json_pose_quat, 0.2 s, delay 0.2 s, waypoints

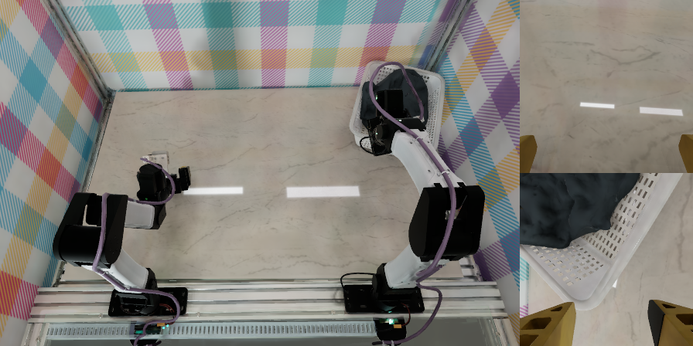R 416 -333 163, 55 -20 -81, -84 -19 -51, 46. L 378 296 57, 86 6 -51, 8 -100 1, 93. Camera -172 -2 965, 51 1 -86, -1 -100 -2
{"right": {"position": [0.416, -0.333, 0.163], "rotation": [0.110, -0.719, 0.625, -0.284], "gripper": 0.046}, "left": {"position": [0.378, 0.296, 0.057], "rotation": [0.014, -0.868, -0.036, -0.494], "gripper": 0.093}}

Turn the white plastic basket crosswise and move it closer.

{"right": {"position": [0.418, -0.353, 0.155], "rotation": [0.100, -0.637, 0.739, -0.195]}}
